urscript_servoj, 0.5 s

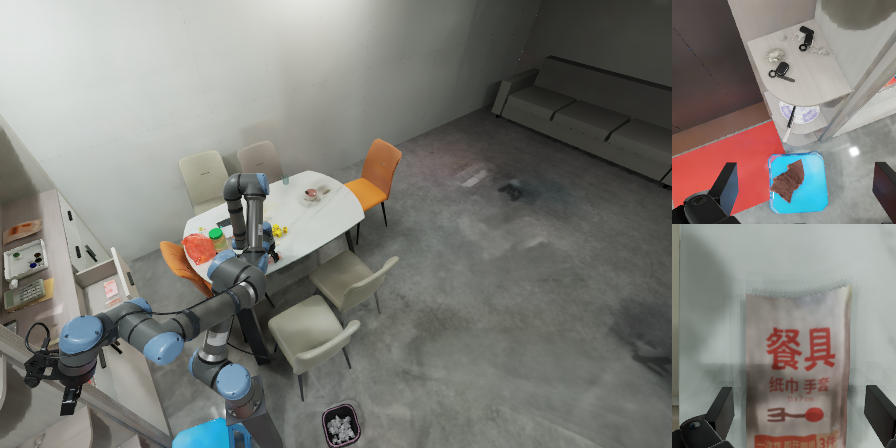R joints -196 -141 -141 11 90 -131, -228 -605 -216, -1 0 -100, 40 -92 0, 87. L joints -46 -56 -94 -97 71 40, 362 343 521, 50 1 -87, -2 -100 -2, 88. Camera -242 836 1470, -21 -68 -70, -96 29 0
servoj([-3.4265, -2.4523, -2.4598, 0.1990, 1.5664, -2.2845]) # right
rq_move(2) # right
servoj([-0.8089, -0.9791, -1.6325, -1.6990, 1.2327, 0.6950]) # left
rq_move(0) # left

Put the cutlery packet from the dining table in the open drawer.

servoj([-3.4265, -2.4715, -2.4515, 0.2034, 1.5658, -2.2830]) # right
rq_move(119) # right
